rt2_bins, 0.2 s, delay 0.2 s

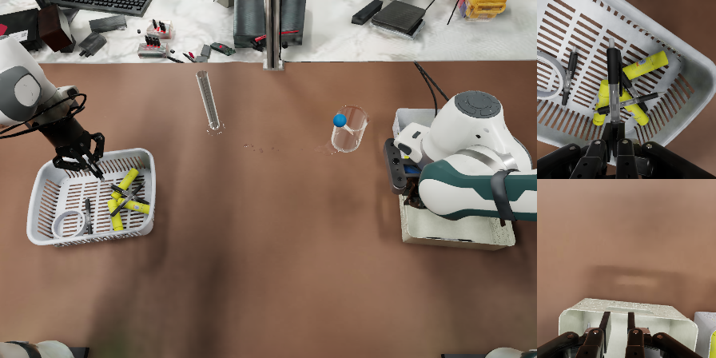R 400 -327 130, 0 -1 -100, 100 1 0, 20. L 456 458 152, -25 -22 -94, 66 -75 0, 9. Camera 8 -1 937, 48 2 -88, 2 -100 -2

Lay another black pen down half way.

0 128 128 128 128 128 128 198 128 128 128 128 128 128 254
